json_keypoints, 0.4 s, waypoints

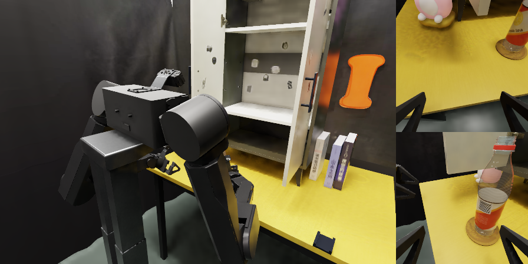R 517 51 127, 36 92 -14, 93 -37 0, 99. L 435 297 91, 87 -5 -50, -6 -100 -1, 99. Base. Camera -208 -529 663, 67 66 -34, 70 -71 0
{"right": {"points": [473.8, -59.1, 143.8, 461.8, 73.3, 126.8, 572.8, 29.7, 127.2]}, "left": {"points": [331.5, 303.7, 151.2, 431.5, 237.8, 91.1, 439.2, 356.9, 91.7]}, "base": [0.0, 0.0, 0.000]}

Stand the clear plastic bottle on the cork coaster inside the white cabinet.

{"right": {"points": [473.8, -59.1, 143.9, 461.8, 73.3, 126.9, 572.8, 29.7, 127.2]}, "left": {"points": [331.7, 303.6, 151.3, 431.7, 237.7, 91.2, 439.3, 356.7, 91.7]}, "base": [17.6, -8.9, -0.008]}
